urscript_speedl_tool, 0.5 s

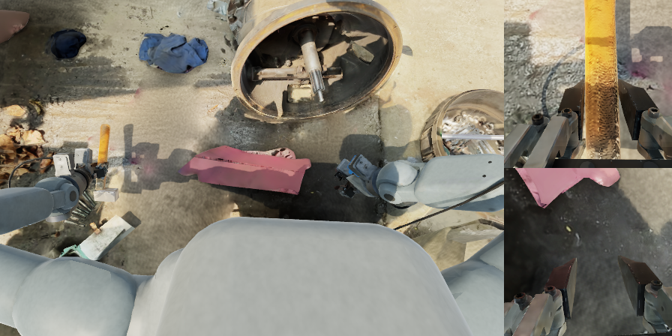R 280 1066 196, -21 96 17, 61 0 79, 38. L -491 1080 264, -2 87 50, 100 0 4, 29. Camera 1187, 0 97 22, 100 0 0

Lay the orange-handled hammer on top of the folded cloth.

speedl(in_tool([0.000, 0.000, 0.000, 0.00, 0.00, 0.00]), a=5) # right
rq_move(159) # right
speedl(in_tool([0.001, 0.026, 0.008, -0.02, -0.02, 0.05]), a=5) # left
rq_move(255) # left
